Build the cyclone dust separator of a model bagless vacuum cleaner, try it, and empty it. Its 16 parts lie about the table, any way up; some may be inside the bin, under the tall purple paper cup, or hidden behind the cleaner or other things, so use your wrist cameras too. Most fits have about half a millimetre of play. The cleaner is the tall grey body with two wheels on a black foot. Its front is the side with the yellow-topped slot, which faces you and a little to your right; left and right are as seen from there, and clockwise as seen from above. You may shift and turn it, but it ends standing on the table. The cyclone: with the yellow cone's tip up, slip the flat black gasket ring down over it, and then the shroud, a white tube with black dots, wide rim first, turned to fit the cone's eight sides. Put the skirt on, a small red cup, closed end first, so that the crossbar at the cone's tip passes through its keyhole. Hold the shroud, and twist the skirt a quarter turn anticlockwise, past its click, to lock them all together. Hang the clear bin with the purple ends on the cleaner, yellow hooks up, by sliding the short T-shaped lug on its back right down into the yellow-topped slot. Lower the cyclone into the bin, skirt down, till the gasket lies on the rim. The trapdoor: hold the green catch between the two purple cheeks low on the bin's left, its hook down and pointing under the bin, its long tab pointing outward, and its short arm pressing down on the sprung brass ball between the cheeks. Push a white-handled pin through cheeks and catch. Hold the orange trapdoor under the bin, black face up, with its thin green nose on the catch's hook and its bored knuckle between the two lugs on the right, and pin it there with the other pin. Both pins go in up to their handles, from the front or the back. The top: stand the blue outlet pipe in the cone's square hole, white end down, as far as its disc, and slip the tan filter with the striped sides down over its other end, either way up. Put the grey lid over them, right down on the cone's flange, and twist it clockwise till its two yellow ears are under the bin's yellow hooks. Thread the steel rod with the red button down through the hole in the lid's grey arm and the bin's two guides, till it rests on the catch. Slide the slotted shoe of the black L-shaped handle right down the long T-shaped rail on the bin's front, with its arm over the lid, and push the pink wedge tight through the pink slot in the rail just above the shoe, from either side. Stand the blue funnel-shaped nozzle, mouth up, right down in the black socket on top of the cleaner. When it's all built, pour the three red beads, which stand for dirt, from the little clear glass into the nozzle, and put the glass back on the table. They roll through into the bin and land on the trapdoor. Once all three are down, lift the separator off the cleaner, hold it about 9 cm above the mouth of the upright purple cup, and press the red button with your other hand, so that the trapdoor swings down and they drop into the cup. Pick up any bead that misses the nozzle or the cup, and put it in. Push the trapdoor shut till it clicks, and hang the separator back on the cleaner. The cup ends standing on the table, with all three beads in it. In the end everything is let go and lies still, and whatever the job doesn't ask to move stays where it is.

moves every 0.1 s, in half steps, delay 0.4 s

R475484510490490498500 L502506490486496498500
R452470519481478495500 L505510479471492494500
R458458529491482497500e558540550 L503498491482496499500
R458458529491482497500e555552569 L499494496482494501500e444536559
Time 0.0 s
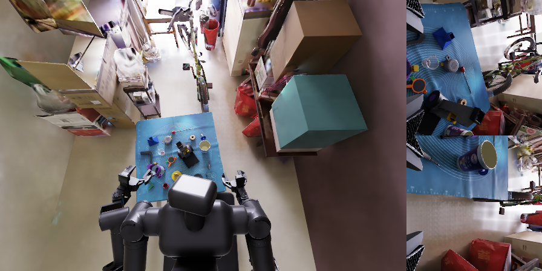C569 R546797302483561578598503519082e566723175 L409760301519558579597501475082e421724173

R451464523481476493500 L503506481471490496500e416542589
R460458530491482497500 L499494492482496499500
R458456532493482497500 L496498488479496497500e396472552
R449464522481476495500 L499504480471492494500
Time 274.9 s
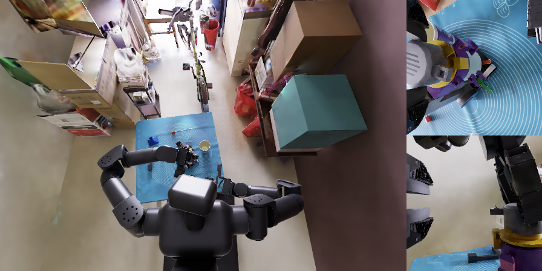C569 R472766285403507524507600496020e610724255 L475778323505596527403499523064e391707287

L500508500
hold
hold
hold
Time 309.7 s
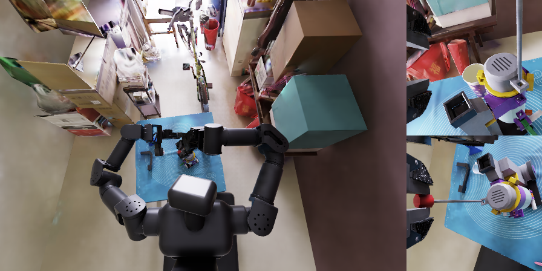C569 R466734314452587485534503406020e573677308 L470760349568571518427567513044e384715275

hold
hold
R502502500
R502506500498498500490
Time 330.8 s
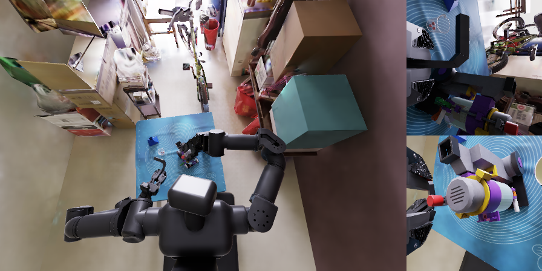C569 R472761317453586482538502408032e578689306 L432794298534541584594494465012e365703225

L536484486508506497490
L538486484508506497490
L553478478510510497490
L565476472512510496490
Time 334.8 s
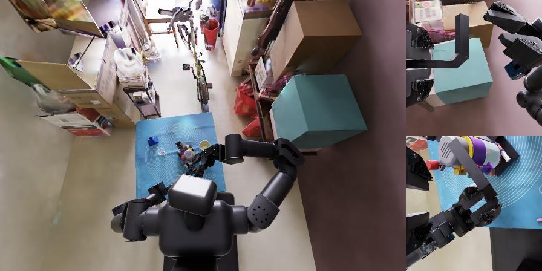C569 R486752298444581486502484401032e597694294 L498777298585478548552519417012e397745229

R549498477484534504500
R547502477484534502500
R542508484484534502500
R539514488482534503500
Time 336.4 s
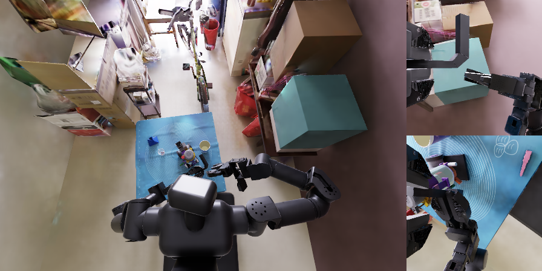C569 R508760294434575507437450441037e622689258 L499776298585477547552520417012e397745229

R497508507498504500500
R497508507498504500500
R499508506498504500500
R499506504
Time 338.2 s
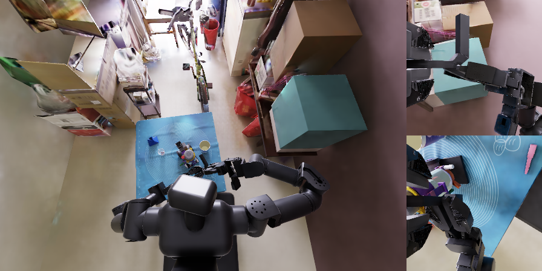C569 R503769298434575509433448447037e619696263 L499776298585477547552520417012e397745229

R492510501
R492512501
R494508501
hold
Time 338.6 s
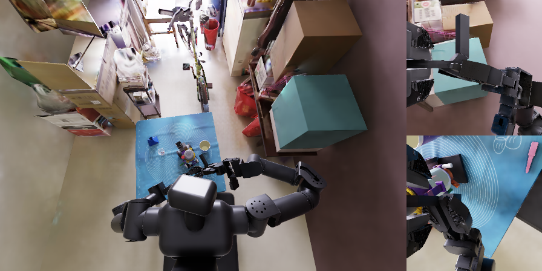C569 R501771298434575509433448447037e618698265 L499776298585477547552520417012e397745229

hold
R500500500502500498462
R500500500502500498462
R498498498500500500471
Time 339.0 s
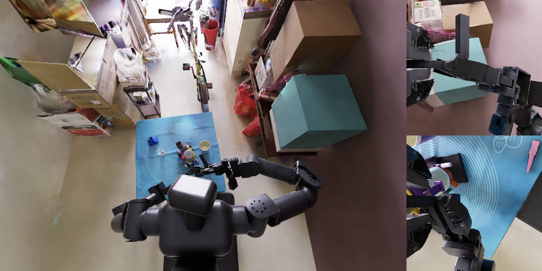C569 R500773298434575508433448447037e617700266 L499776298585477547552520417012e397745229

R500498500500500500485
R500498500500500500484
R500500500500500500484
hold
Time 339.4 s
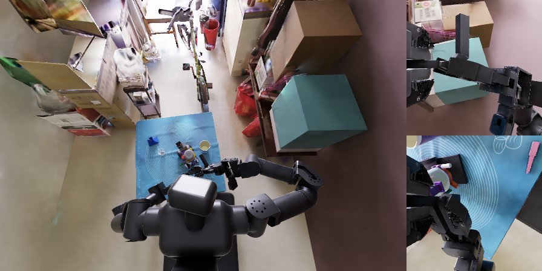C569 R500773298435576509433449447016e617700266 L499777298585477548552520417012e398745229

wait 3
L500498500500500500524
L500498500500500500524
L500502500498500502520
L498506502498500502509
L498508500
L498508500
L500506500
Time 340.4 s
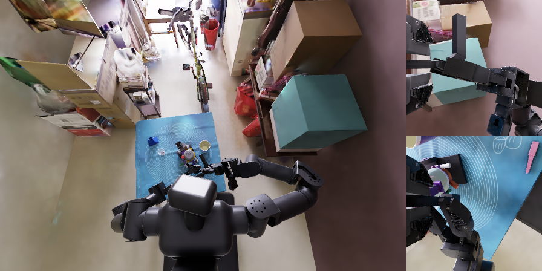C569 R500773298435576509433449447016e617700266 L499775298585477547552520417029e397745229

L500506500
L500508500
L500508500
L500506500
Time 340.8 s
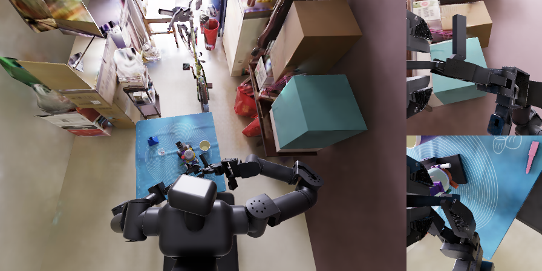C569 R500773298435576509433449447016e617700266 L499776298585477547552520417034e397745229

L500506500
L500506500
L500508500
L500508500
L498508500
L498508500
L500508500
L500508500
L500508500
L500506500
L487510494
L474514486
L456520478
L448520473
L455520482487498510500
L468518489476498518500
L478510491473500520500
L482512490469500523500
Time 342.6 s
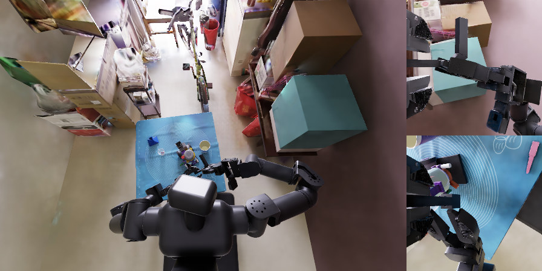C569 R500773298435576509433449447016e617700266 L493777295585477547551520416034e394743228

L481512497467500523500
L481512497467502523500
L484514498469502523500
L484514502469502523500e463440512
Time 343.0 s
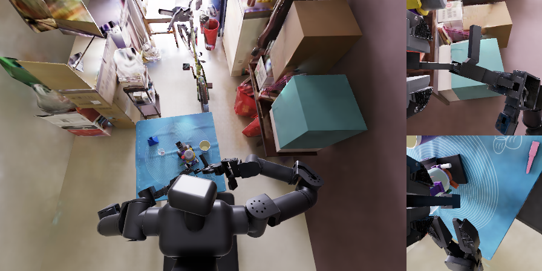C569 R500773298435576509433449447016e617700266 L487780293586495550550512414034e383733226

L483512507469500523500
L481510509469500523500
L483512509469502525500
L482510515471502524500
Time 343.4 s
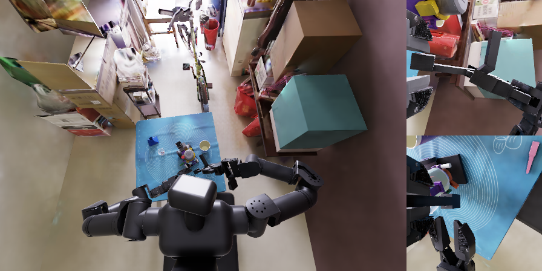C569 R500773298435576509433449447016e617700266 L483783293585521548549500413034e372719228

R489472508503500491490 L484508515475500520500
R478446515506500483490 L486506514478500517500
R468434517510498482490 L487506510482500515500
R468438519509498480490 L488506512482500515500
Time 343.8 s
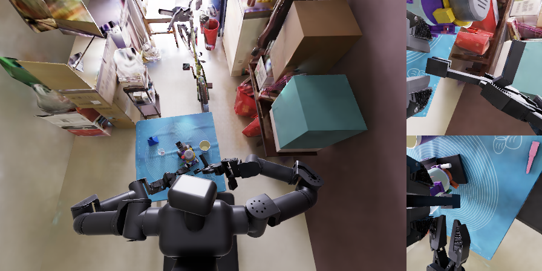C569 R500773298435576509433449447016e616700267 L480787294580546539550487414034e367710232

R465438521509498478490 L488508512478500517500
R467448523509498480490 L488504516482500515500
R466456527509498476490 L488502516480500517500
R466462527508500473490 L484508513477500520500
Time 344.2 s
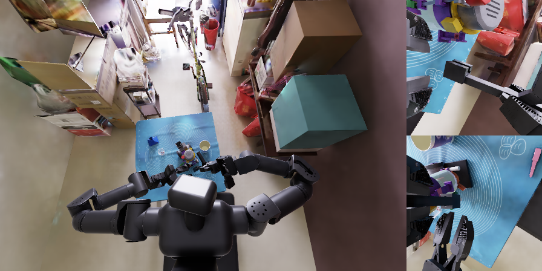C569 R497764301445583512426459446016e611700276 L477789296573561530552479417034e367708237

R471470521508500483490 L490502516486500512500
R478496517509500478490 L494500513495500505500e512518510
R480514517508500473490 L496500503
R481512509503498481490
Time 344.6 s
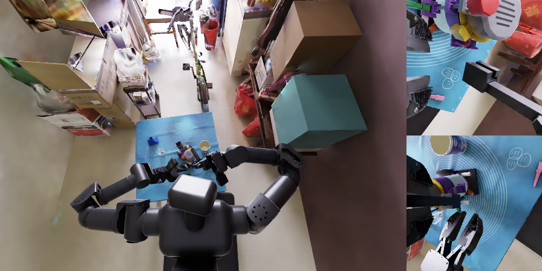C569 R490754305461591516421475444016e599698291 L475791296565574518555472421034e369712242

R493514507502500490490 L496504499
R499518504503500491490 L498504498
R498514500 L498504498
R500512500501500496490 L496504499
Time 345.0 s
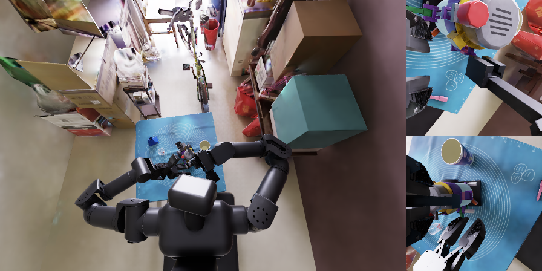C569 R486753308475595521419491443016e585695302 L474791298562577515556470422034e371716245

R500514502e491488505 L496504499
R498516500501500496490e491486507 L496504499
R500508502 L496502499
R500508500 L496504499
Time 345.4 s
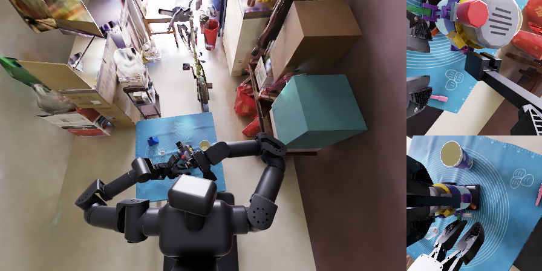C569 R485755309480595522418496442016e580695304 L474791298562577515555470422034e371716245

R500510502499502496490 L496504499
R500514500 L496502499
R500514500501500496490 L496502499
R500510500e494492503 L496504499
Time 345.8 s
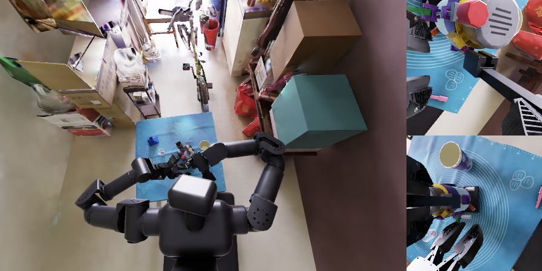C569 R485757309482596523418498442016e579694305 L474791298562577515555470422034e371716245

R500504498e498492502 L496504499
L496502499
L496502499
L496504499
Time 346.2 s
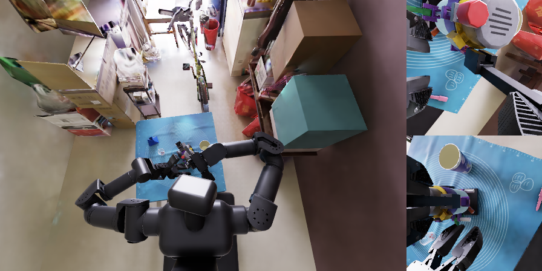C569 R485759309484596524418501443016e578694305 L474791298562577515555470422034e371716245

L496504499
L496502499
L496502499
L496504499
L496504499
L496502499
L496502499
L496504499
R500502498 L496504499
R499504496498500502490 L496502499
R500506498 L496502499
R502508502 L496504499
R500508502 L496504499
R500508502 L496502499
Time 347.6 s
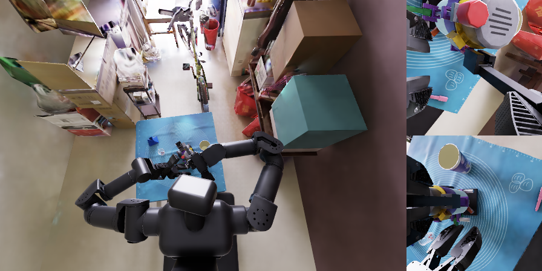C569 R485759309484596524418501443016e577693306 L474791298562577515555470422034e371716245

R500508502 L496504499
R500508500 L496504499
R500506500e500492502 L496502499
Re500492502 L496502499
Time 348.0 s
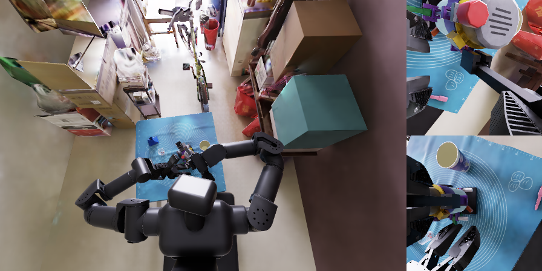C569 R485760309484596523418500443016e578694305 L474791298562577515555470422034e371716245

L496504499
L496504499
L496502499
L496502499
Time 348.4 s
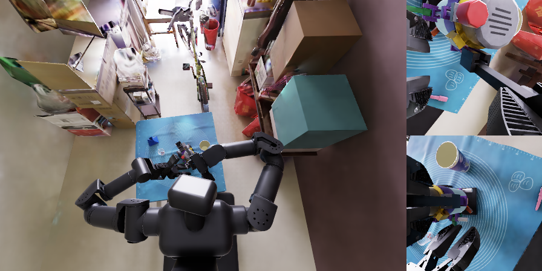C569 R485762309484596524418500443016e578694305 L474791298562577515555470422034e371716245

L496504499
L496504499
L496502499
L496502499
L496504499
L496504499
L496502499
R500504498 L496502499
R500508498 L496504499
R500516498 L496504499
R500522498 L496502499
R500524498 L496504499
R500524498 L496504499
R500526498 L496502499
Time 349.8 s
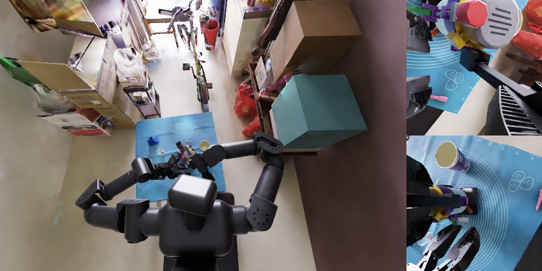C569 R485762309484596524418500443016e578694305 L474791298562577515555470422034e371716245

R500526498 L496502499
R500524498 L496504499
R500522498 L496504499
R500516498 L496502499
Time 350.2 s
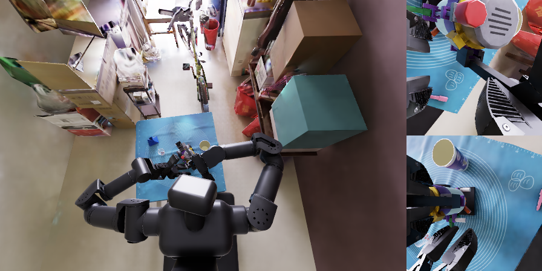C569 R485767309484596524418500443016e578696305 L474791298562577515555470422034e371716245

R500514498 L496502499
R500516498 L496504499
R500518498 L496504499
R500516498 L496502499
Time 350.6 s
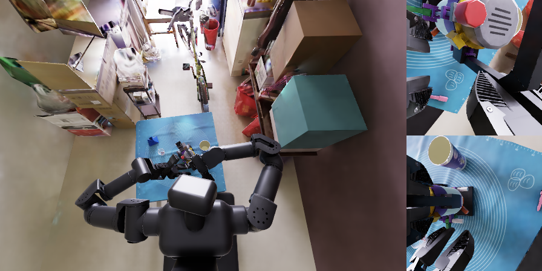C569 R485771309484596524418500443016e578698304 L474791298562577515555470422034e371716245

R500512498 L496502499
R500508498 L496504499
R500506498 L496504499
L496502499
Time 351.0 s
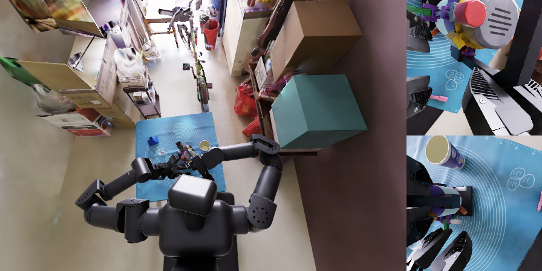C569 R485773309484596524418500443016e578699304 L474791298562577515555470422034e371716245

L496502499
L496504499
L496504499
L496502499
L496502499
L496504499
L496504499
L496502499
L496502499
L496504499
R500502498500502500514 L496504499
R500502498500502500514 L496502499
R500502500502500498512 L496502499
R501500504502500500506 L496504499
R501498506 L496504499
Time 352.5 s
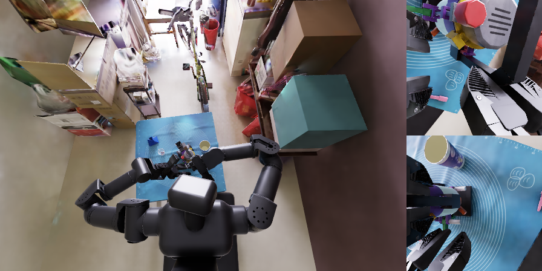C569 R485774309484596523418500443016e578700304 L474791298562577515555470422034e371716245

R503498508 L496502499
R501498506 L496502499
R501498506 L496504499
R501498506 L496504499
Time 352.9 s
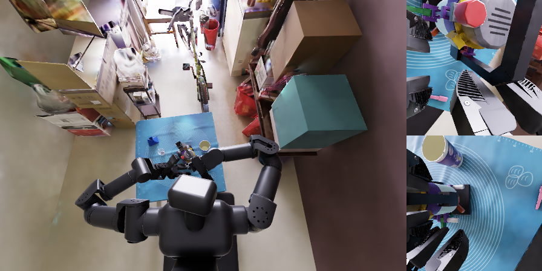C569 R484775308484596523418499443028e577700304 L474791298562577515555470422034e371716245

R501498506 L496502499
R501498506 L496502499
R501498506 L496504499
R503498504 L496504499
L496502499
L496502499
L496504499
L496504499
L496502499
L496502499
L496504499
L496504499
R502484498 L496502499
R505468493 L496502499
R505452491 L496504499
R506446489 L496504499
R505460491487506508500 L496502499
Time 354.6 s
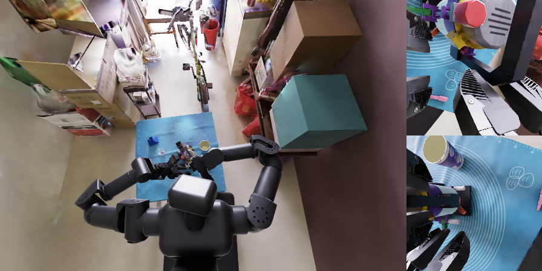C569 R485774309484596523418500443028e578700304 L474791298562577515555470422034e371716245

R501478494472514514500 L496504499
R504490499468518515500 L496504499
R504496497470518515500 L496502499
R507500495470520515500 L496502499
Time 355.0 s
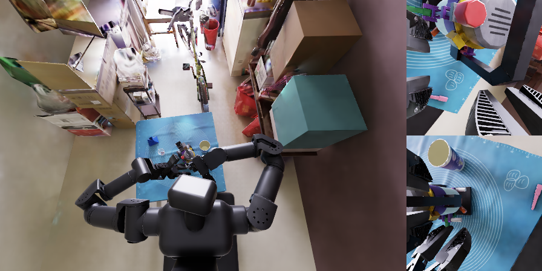C569 R486766306483596521417498444028e580696304 L474791298562577515555470422034e371716245

R507502493470520515500 L496504499
R509506493470522513500 L496504499
R511508490470524513500 L496502499
R510512488472524512500 L496502499
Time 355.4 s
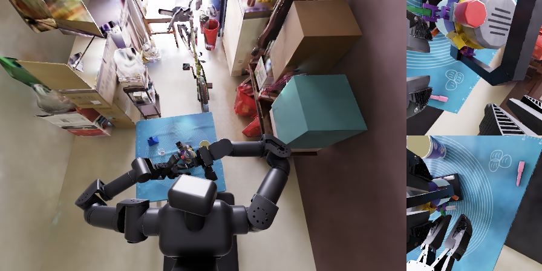C569 R487763304474597502413477457028e587696300 L474791298562577515555470422034e371716245

R512514486472526512500 L496504499
R514518484471526510500 L496504499
R516522485473528510500 L496502499
R514524484475530510500 L496502499
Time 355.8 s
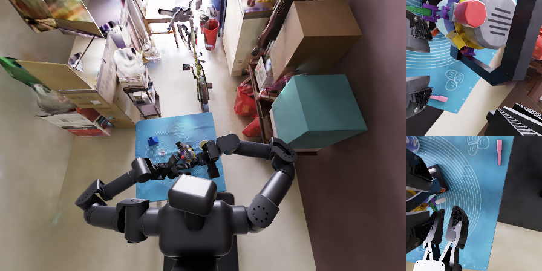C569 R489764302464592486411461477028e594699295 L474791298562577515555470422034e371716245

R517526479475530508500 L496504499
R517530475475528506500 L496504499
R519534475474530504500 L496502499
R520536473476532504505 L496502499
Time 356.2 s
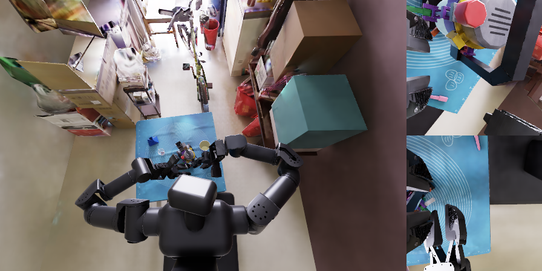C569 R492767299453585477412452503028e601702288 L474791298562577515555470422034e371716245

R520538473478534503505 L496504499
R522542470478534499506 L496504499
R522544468479534497500 L496502499
R522546468481534497500 L496502499
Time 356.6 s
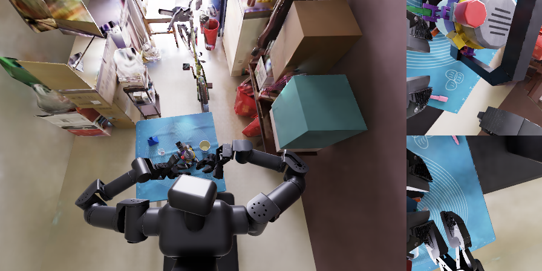C569 R495773295444579475418451531029e608704280 L474791298562577515555470422034e371716245

R523548466481534495500 L496504499
R524550468484534490500 L496504499
R523552466486534488500 L496502499
R523554464488534486500 L496502499
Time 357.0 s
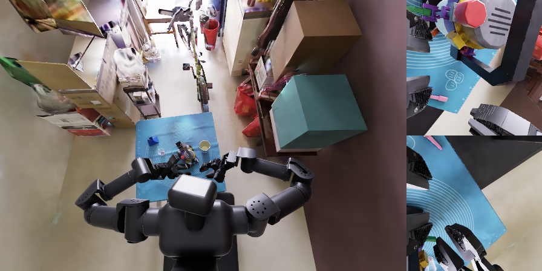C569 R500782291438576479429457557034e613704271 L474791298562577515555470422034e371716245

R525556464487532484500 L496504499
R523556464489530481500 L496504499
R524558468491530477500 L496502499
R519556465494526475500 L496502499
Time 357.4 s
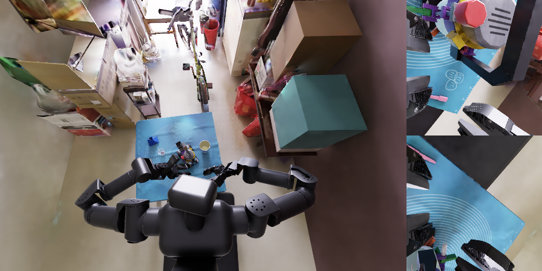C569 R505792286439579488444469577035e616705264 L474791298562577515555470422034e371716245

R517556467496524472500 L496504499
R515554467496520470500 L496504499
R514548474498514470500e445558537 L496502499
R506530483499508482500e458538529 L496502499
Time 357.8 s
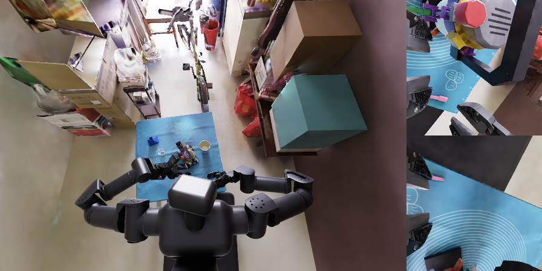C569 R511804281451587496459481589035e615710263 L474791298562577515555470422034e371716245

R506524489501504482500 L496504499
R509528495501504478500 L496504499
R505526491501502480500 L496502499
R507520495502504484500 L496502499
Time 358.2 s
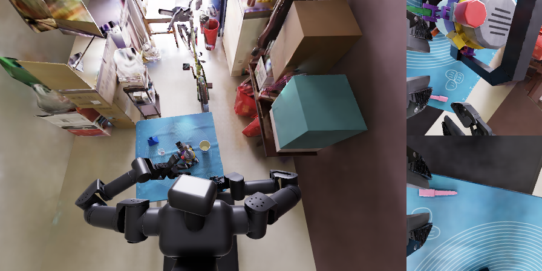C569 R514815276469595500469490594035e606721268 L474791298562577515555470422034e371716245

R505518495500502486500 L496504499
R503518495500498484500 L496504499
R504516497502498484500 L496502499
R504516499502498484500 L496502499
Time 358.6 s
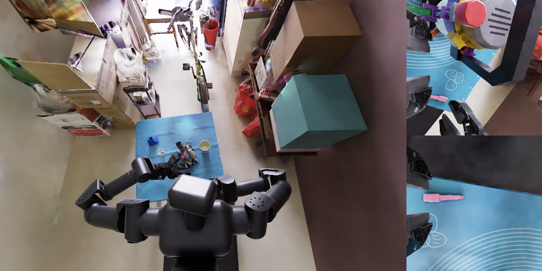C569 R516819275483598502470493595035e596728273 L474791298562577515555470422034e371716245

R508518499496496488500 L496504499
R506510501502500488500 L496504499
R503502504505502491500 L496502499
R500500500505502493500e502528459 L496502499
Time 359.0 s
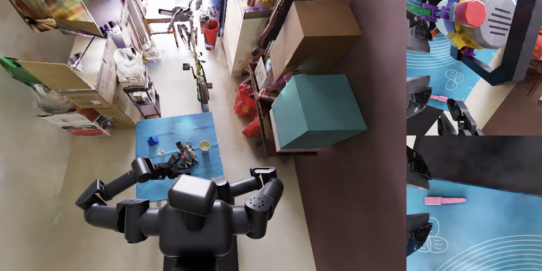C569 R516822274493600502469496595035e588733276 L474791298562577515555470422034e371716245

R500500500505502493500e502528459 L496504499
R505502479499502494500e503520469 L496504499
R506504475 L496502499
R505506481e506490511 L496502499
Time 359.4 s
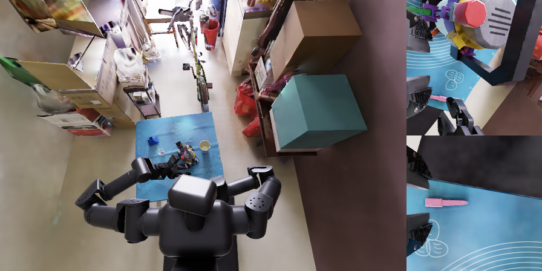C569 R517824276496600502468497595035e586734277 L474791298562577515555470422034e371716245

R501502496e505484521 L496504499
Re505482521 L496504499
Re505482521 L496502499
Re505482521 L496502499
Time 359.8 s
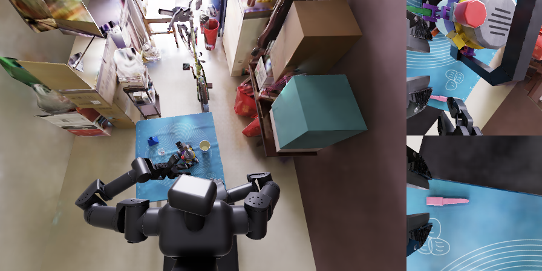C569 R517824275499600503469497595035e586739269 L474791298562577515555470422034e371716245

Re505482521 L496504499
Re505482521 L496504499
Re506482523 L496502499
Re506482523 L496502499
Re506482523 L496504499
R507500503496500513500 L496504499
R513500506492500527500 L496502499
R524498511490504530500 L496502499
R516494514492504527500 L496504499
R512494514495504521500 L496504499
R512496514495502519500 L496502499
R514500510493502523500 L496502499
